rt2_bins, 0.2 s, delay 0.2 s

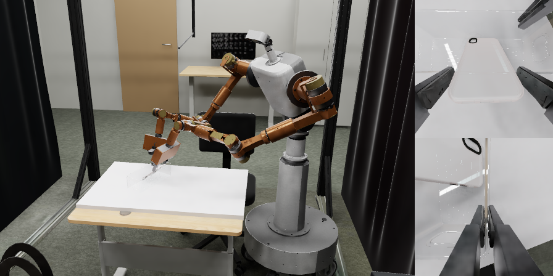R 566 -261 62, 25 19 -95, 61 -80 1, 2. L 564 -138 95, 28 -37 -88, -79 -62 0, 73. Camera 940 1610 902, -33 -88 -34, -94 35 0

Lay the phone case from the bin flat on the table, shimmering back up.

0 128 128 128 128 128 128 255 127 129 136 128 128 127 69
